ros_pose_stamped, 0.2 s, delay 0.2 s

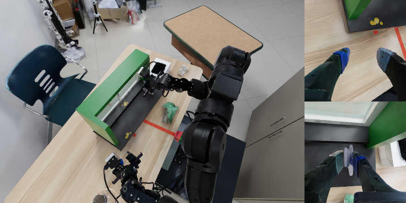R 336 -133 165, 65 -20 -73, -11 -98 17, 10. L 246 240 135, 55 -50 -67, -35 -86 37, 40. Camera 66 328 902, 22 -45 -87, -90 -44 0
right_pose: {position: {x: 0.3356, y: -0.1334, z: 0.1653}, orientation: {x: 0.930, y: -0.023, z: 0.352, w: 0.101}}
right_gripper: {position: 0.0098}
left_pose: {position: {x: 0.2463, y: 0.2397, z: 0.1347}, orientation: {x: 0.907, y: -0.104, z: 0.331, w: 0.240}}
left_gripper: {position: 0.0401}

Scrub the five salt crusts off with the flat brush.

right_pose: {position: {x: 0.3305, y: -0.1735, z: 0.1645}, orientation: {x: 0.930, y: -0.024, z: 0.352, w: 0.101}}
right_gripper: {position: 0.0000}
left_pose: {position: {x: 0.2464, y: 0.2398, z: 0.1348}, orientation: {x: 0.907, y: -0.104, z: 0.331, w: 0.240}}
left_gripper: {position: 0.0404}
